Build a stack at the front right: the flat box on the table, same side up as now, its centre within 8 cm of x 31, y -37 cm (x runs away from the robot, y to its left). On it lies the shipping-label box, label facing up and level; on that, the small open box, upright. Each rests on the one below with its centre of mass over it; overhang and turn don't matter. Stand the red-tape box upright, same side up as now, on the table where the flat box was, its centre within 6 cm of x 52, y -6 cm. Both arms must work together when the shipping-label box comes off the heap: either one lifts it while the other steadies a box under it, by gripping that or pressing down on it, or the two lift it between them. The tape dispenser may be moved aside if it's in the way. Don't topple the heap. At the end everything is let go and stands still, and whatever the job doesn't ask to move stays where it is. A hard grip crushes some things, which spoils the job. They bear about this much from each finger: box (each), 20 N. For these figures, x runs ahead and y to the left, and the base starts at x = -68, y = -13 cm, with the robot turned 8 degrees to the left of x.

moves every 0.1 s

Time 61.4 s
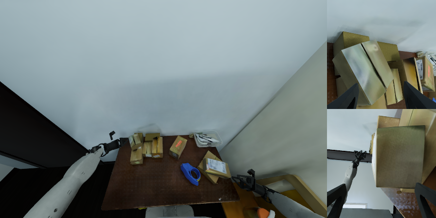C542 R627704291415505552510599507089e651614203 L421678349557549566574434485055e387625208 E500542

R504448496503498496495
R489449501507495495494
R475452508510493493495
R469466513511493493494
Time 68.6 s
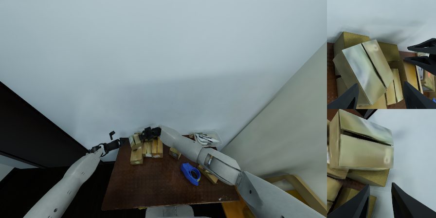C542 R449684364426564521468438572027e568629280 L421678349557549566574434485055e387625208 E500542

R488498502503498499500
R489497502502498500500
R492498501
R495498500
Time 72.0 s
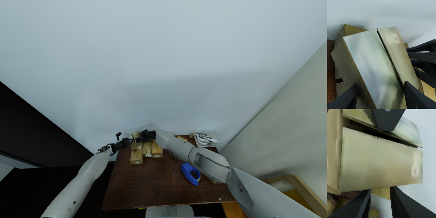C542 R442695365427564524466436569024e557627281 L427691354553553566577437489056e395632213 E500542

R494477494 L512474501501502497500
R493489494 L511487499501502497500
R493499492 L510496498501502497500
R494501491 L510497498501502497500
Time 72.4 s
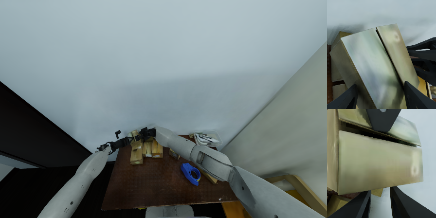C542 R442688367427564524466435568024e560626283 L427685355553552567577437488056e394631213 E500542

R494500491 L510497499
R494500491 L510496499
R494500492 L509496499
R494499493 L508496500
R494499493 L508495500
R494499493 L508496500
R504497489 L518494496
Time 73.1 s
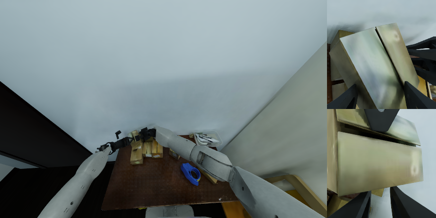C542 R442688366427564524466435568024e562627282 L428685354554552566577437487056e394631212 E500542

R515495485 L529491492
R526495480499500502500 L539490488500503498500
R530495478499502502500 L543490486500504498500
R521496481 L533491489501504498500
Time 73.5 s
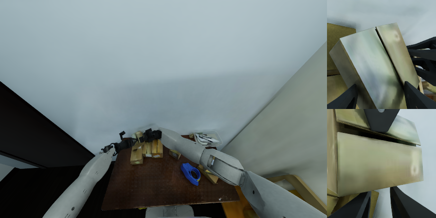C542 R453686362428564527468435569024e574630279 L438683351555553565577437486056e396633210 E500542

R520495481499502501500 L533491489501505497500
R523493481499503501500 L536490489501506497500
R527492480499503502500 L540488489501506497500
R529495479499504501500 L542490488501507498500
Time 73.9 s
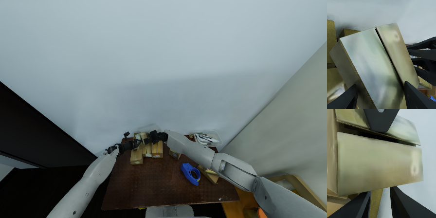C542 R464684358430564531472435571024e587632274 L449681347559552562576437481056e397634208 E500542

R530496478499505501500 L543490487500508497500
R528495478499504502500 L541490487500508497500
R529495479499504502500 L542489489501508497500
R530496480499505501500 L543489489501508497500e501501506
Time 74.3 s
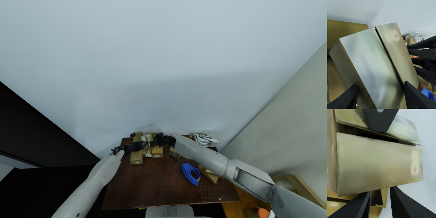C542 R476683352432565535477436573024e599633268 L460680343563553557574437476057e399635208 E500542

R528496480499505501500 L542489489501508497500e500500507
R528496480500504502500e527504474 L542489489501508497500
R528495480500504502500e527503473 L542489489501508497500
R528497480500505502500 L543490489501508497500
